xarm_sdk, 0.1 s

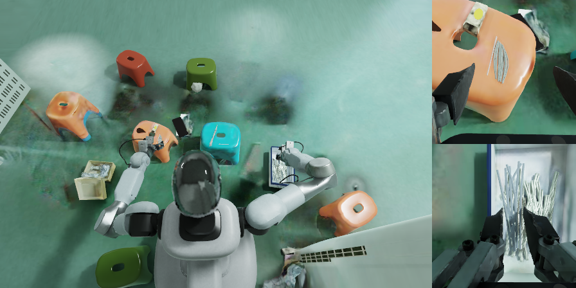R 500 -508 181, 36 -4 -93, -14 -99 -1, 19. L 591 320 285, 75 -11 -66, -7 -99 8, 76. Camera -157 -40 1678, 46 -2 -89, -2 -100 1
right.set_servo_cartesian([499.5, -508.2, 180.8, -179.4, -21.3, -8.0])
right.set_gripper_position(174)
left.set_servo_cartesian([591.1, 320.1, 284.7, 172.9, -48.6, 1.2])
left.set_gripper_position(704)

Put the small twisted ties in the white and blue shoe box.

right.set_servo_cartesian([477.0, -552.6, 141.5, -179.5, -20.9, -12.7])
right.set_gripper_position(115)
left.set_servo_cartesian([617.9, 321.4, 239.5, 173.9, -45.6, 1.9])
left.set_gripper_position(604)
